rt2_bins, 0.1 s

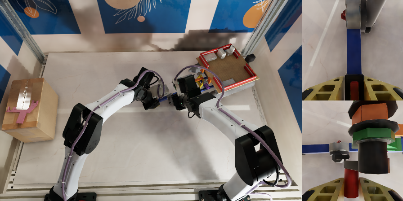R 410 -148 98, 55 13 -82, 31 -95 6, 14. L 426 -43 42, 19 -47 -86, -93 -36 0, 18. Camera -37 -10 905, 48 -1 -88, -2 -100 0

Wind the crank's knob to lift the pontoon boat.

0 128 128 130 128 128 128 232 128 128 128 128 128 128 237
